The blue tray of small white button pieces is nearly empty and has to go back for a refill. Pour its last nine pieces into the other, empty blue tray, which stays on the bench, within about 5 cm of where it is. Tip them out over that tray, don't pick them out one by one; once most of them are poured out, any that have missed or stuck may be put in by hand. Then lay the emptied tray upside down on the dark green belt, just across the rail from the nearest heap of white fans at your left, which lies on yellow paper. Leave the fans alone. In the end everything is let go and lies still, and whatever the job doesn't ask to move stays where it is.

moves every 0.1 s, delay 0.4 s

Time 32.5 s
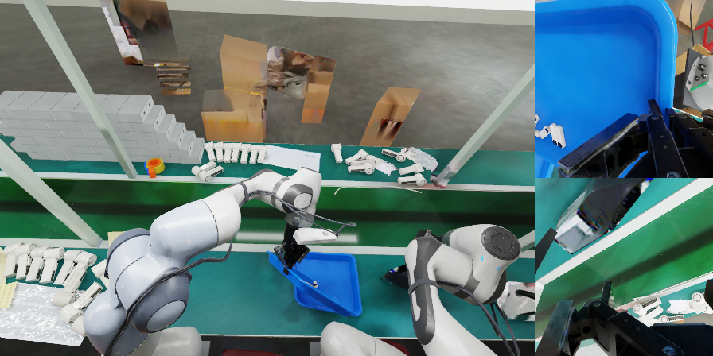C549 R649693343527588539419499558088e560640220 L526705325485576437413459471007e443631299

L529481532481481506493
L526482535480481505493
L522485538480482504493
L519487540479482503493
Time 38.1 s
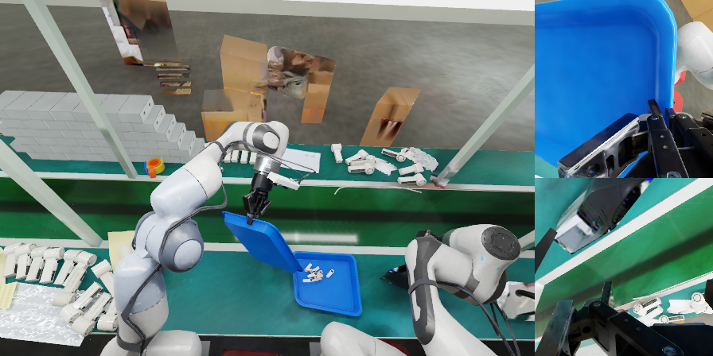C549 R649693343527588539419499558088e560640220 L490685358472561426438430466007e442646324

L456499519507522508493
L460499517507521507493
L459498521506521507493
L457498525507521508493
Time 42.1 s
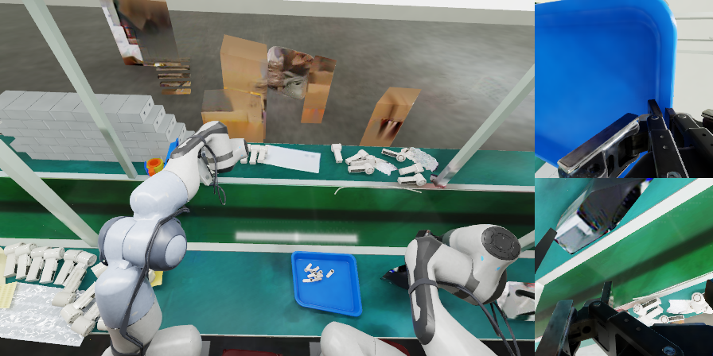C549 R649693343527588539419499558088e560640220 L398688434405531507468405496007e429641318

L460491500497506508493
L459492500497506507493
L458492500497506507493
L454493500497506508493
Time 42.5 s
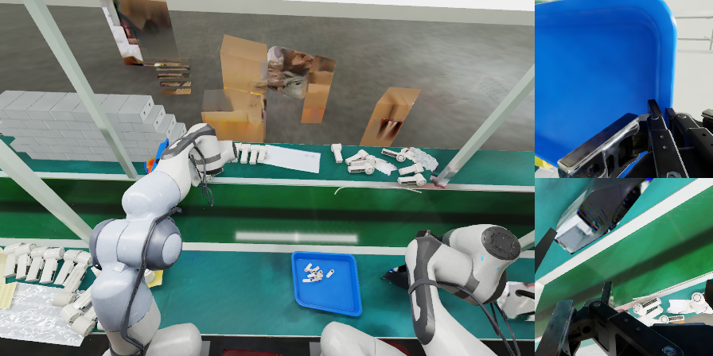C549 R649692343527588539419499558088e560640220 L386690435404529507471404496007e426640317

L461492499497506508493
L460494498497505507493
L459496499497505507493
L455498501498506507493
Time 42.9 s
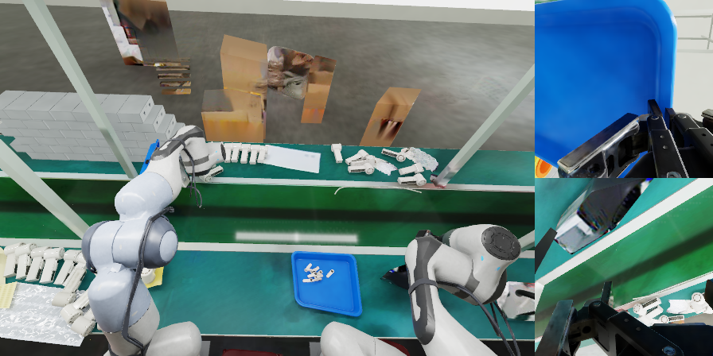C549 R649693343527588539419499558088e560640220 L374693436404527507472404497007e422640317

L462498501498506507493
L461502501498505506493
L461506502498505506493
L460509504498505507493
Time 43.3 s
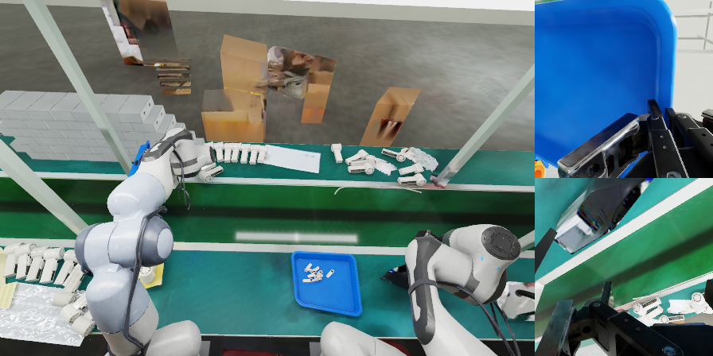C549 R649693343527588539419499558088e560640220 L364694436404525507474403497007e420640317

L461518505498504507493
L463525505498504507493
L478529505498504508493
L491530505498505509493
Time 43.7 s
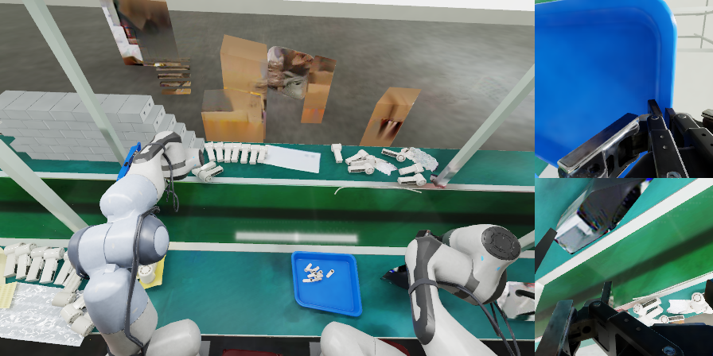C549 R649693343527588539419499558088e560640220 L351697435403523508477403498007e416641318

L507525505498505512493
L519520503498504515493
L528514501499504516514
L533510501499504516500
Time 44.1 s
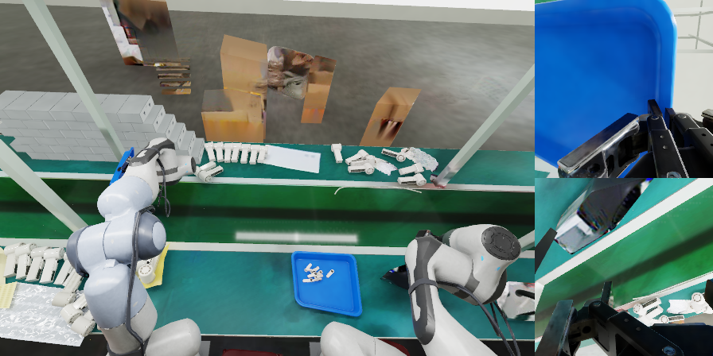C549 R649693343527588539419499558088e560640220 L343707435402520508480402498007e414645321

L536511501498504510509
L536514500498504504500
L524509500498503501500
L522513497498502498505
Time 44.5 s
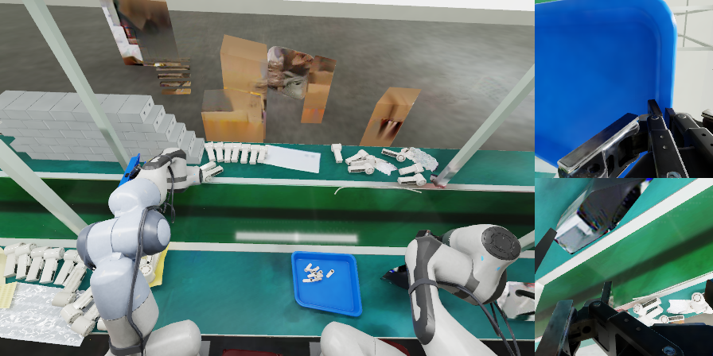C549 R649693343527588539419499558088e560640220 L350716436401510509490401498017e415649326

L524519495497501496506
L524522494497501495505
L528528494497501495506
L529531494498501494506
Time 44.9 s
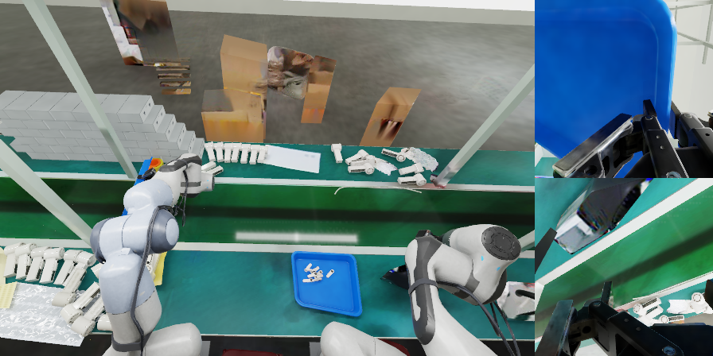C549 R649693343527588539419499558088e560640220 L359720437401507511492400498016e418652329

L527530494498501495506
L527533494497501494505
L527535495497500494505
L524533495497500494505
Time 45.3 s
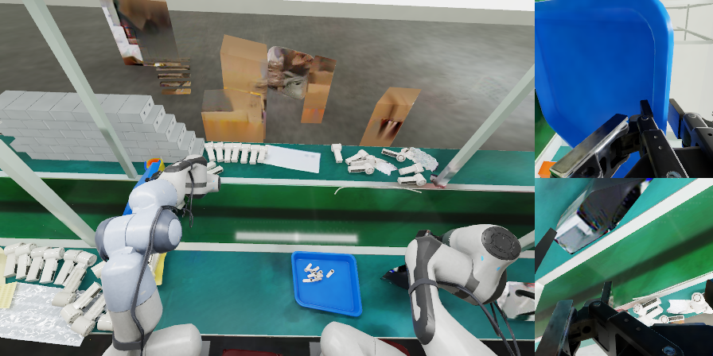C549 R649693343527588539419499558088e560640220 L367727437402514511486401498024e420653330

L522536497498501493506
L521538499498501492505
L518536500498501492505
L517540502498501490506
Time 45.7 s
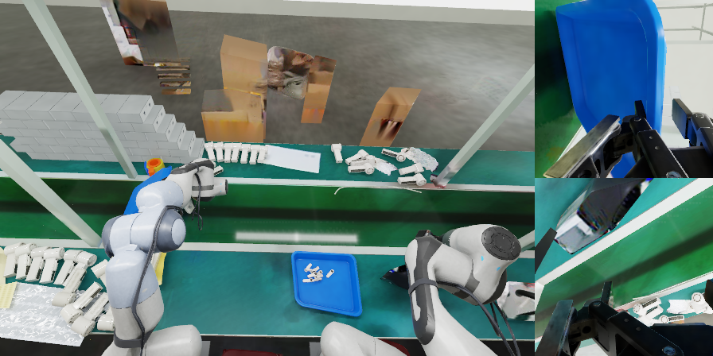C549 R649693343527588539419499558088e560640220 L376737436403520511479402499032e422655332

L515542503498501488506
L513540503498501488506
L511542503498501488508
L508543503498501488508
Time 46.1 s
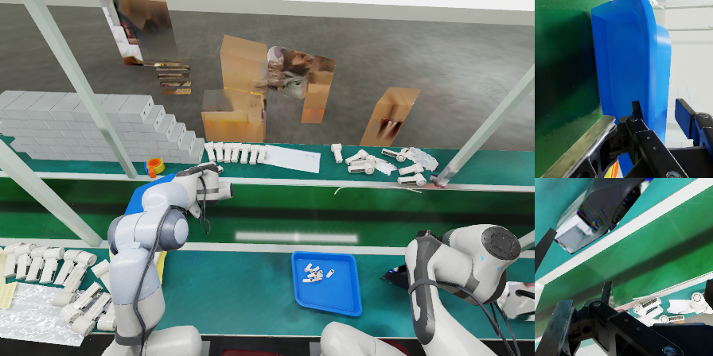C549 R649693343527588539419499558088e560640220 L384750435405529511471404499038e423658335

L506542503498501488508
L503531503498501491500
L500526502499501491513
L499522502499501491513
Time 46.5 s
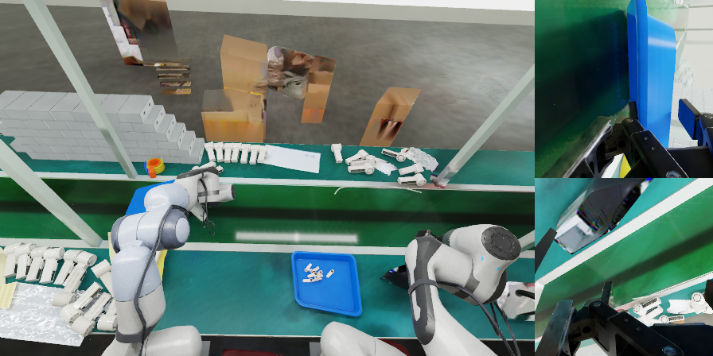C549 R649693343527588539419499558088e560640220 L388762435409539511460408499052e422662337

L499520502499501490512
L498518502498501491500
L498516502498501492500
L499514502498501493500
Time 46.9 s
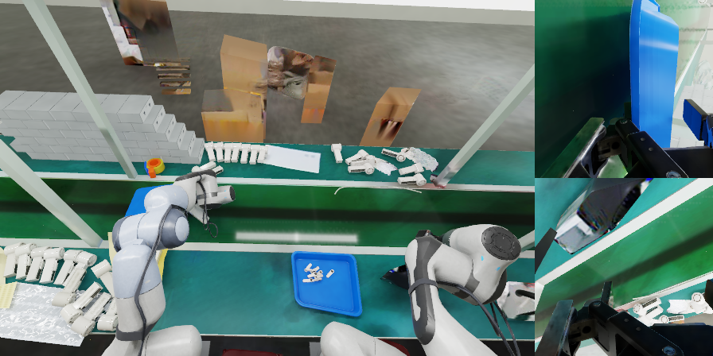C549 R649693343527588539419499558088e560640220 L389771435412547511453412499064e420664338

L499513502498502494500
L500513502498502494500
L500513501498502494500
L499510501498502495500
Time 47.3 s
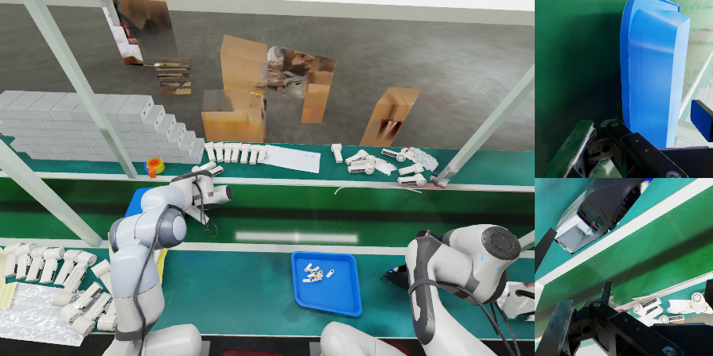C549 R649693343527588539419499558088e560640220 L389776435416553511447416498065e418665339

L499507501498502496500
L499504501498502497500
L500503501498502498500
L500502501498502498500
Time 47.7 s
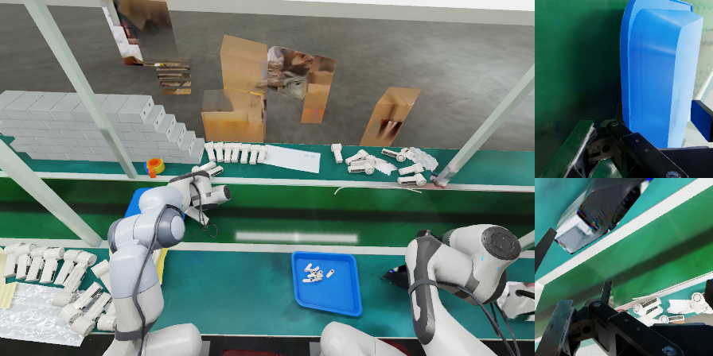C549 R649693343527588539419499558088e560640220 L389779435418556511443418498065e417666339

L500502501498502498500
L500502501498502499500
L500501500498502499500
L500500500498502500500
hold
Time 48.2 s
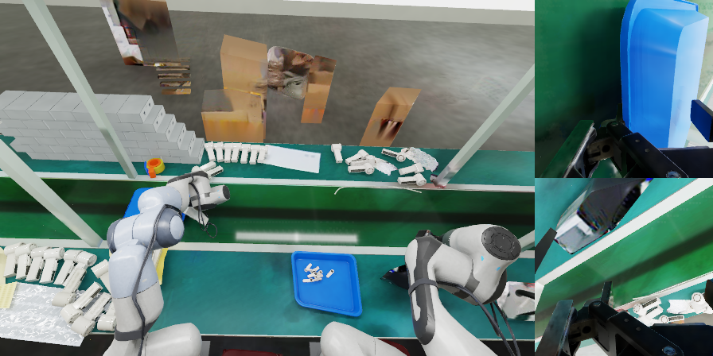C549 R649693343527588539419499558088e560640220 L389780436419558511442419498065e417666339

L507499499
L515499499
L522499498
L526499498
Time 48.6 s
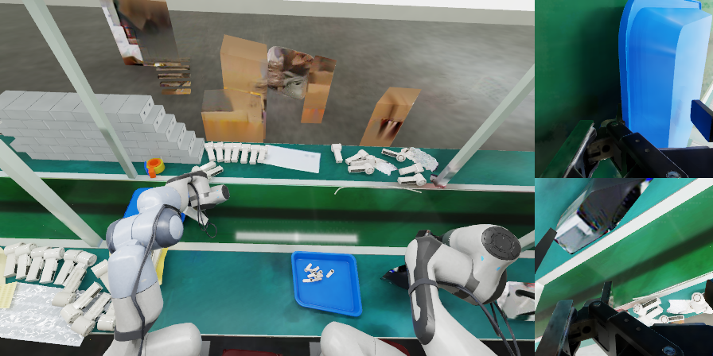C549 R649693343527588539419499558088e560640220 L389780436420558511441419500065e416666339

L530498497
L533497497
L535484497500498503500
L536471498501498502500
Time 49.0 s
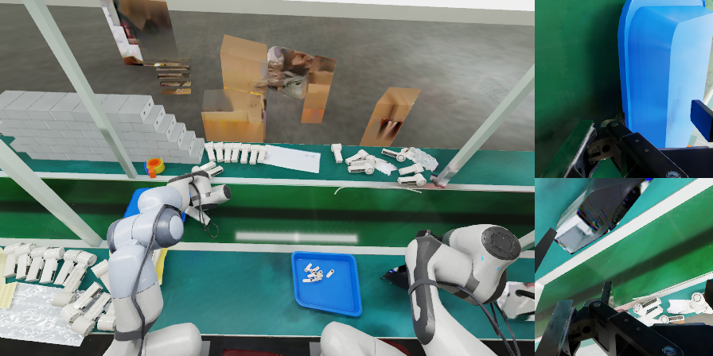C549 R649692343527588539419499558088e560640220 L393780436421560512439420501065e417666339

L531455499501498502517
L526441498501499503517
L520431497501499503522
L517427496501499503510
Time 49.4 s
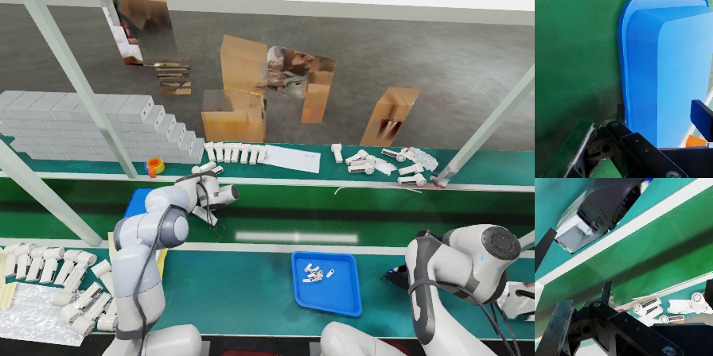C549 R649693343527588539419499558088e560640220 L404779436421560512439420502065e421665339

L511445494500499503506
L505466493500500503500
L500485492
L498496491
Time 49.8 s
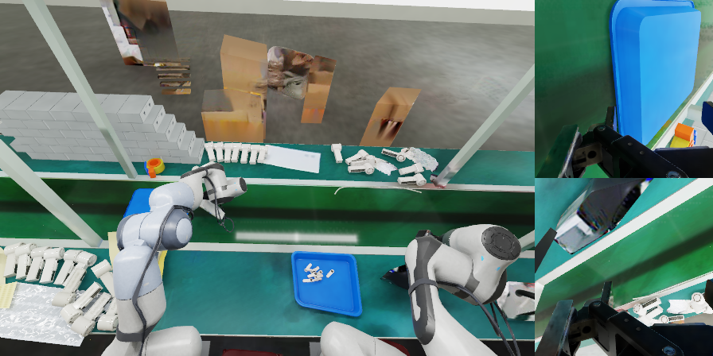C549 R649693343527588539419499558088e560640220 L412763437421561511439421501087e425660336

L497498491
L497497491
L498496493
L499495495
